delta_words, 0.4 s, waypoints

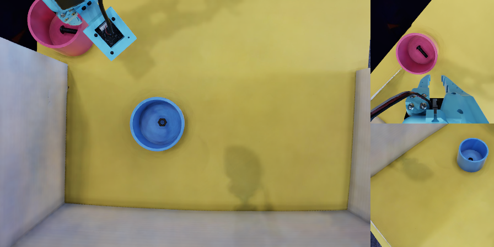R -146 362 131, -11 99 -3, 73 10 67, 18. Camera 446, -1 100 -4, 100 1 0

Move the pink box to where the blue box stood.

R left 21 away 21 cw 7 tipleft 1 open 1
